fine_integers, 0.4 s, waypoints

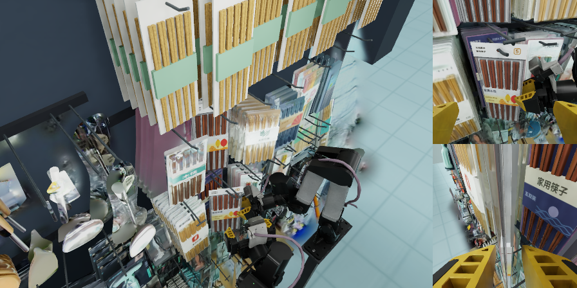R 273 -43 867, 53 79 -31, 83 -56 0, 24. L 165 47 1002, 90 -40 -18, -40 -92 0, 94. Camera -123 422 1876, 51 -45 -73, -66 -75 0
27263,-4290,86714,-19165,-10153,-13931,2389,16451,4691,100204,21829,-4550,18167,9400

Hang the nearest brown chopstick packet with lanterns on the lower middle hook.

26569,-4920,86548,-19062,-10262,-13834,2556,16462,4699,100216,21836,-4575,18168,9400
